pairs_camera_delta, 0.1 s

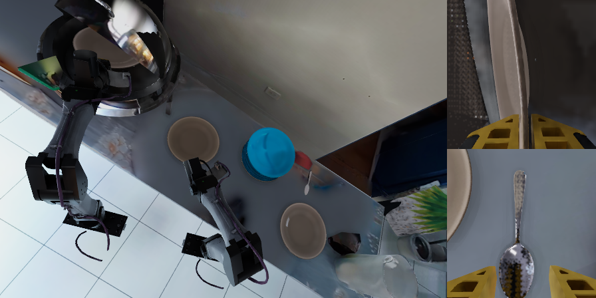R -65 134 928, 13 2 99, 66 74 -10, 36. L -427 -302 787, -11 -66 74, -25 74 62, 5. Camera 988, 28 -36 -89

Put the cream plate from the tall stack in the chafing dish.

L: position x=+4 y=-1 z=+12 rotation rx=-0.9 ry=+0.5 rz=+1.8 grip=-5
